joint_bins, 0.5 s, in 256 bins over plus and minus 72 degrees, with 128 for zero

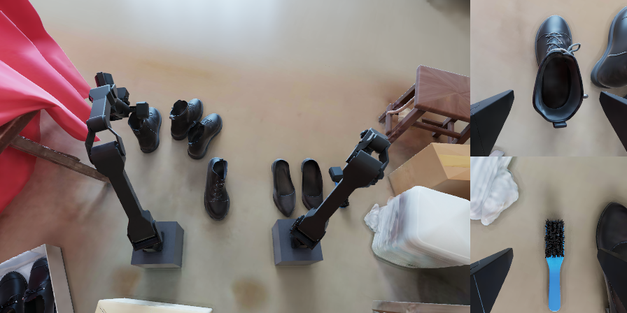R joints -41 122 74 -57 17 141, 204 -491 126, -37 -6 -93, -2 100 -6, 86. L joints 18 129 106 -47 8 14, 494 389 207, 36 -3 -93, 4 -100 5, 86. Camera -154 -18 1085, 46 -2 -89, -2 -100 1

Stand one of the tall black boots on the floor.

128 128 128 128 128 128 254 127 134 129 133 128 127 255
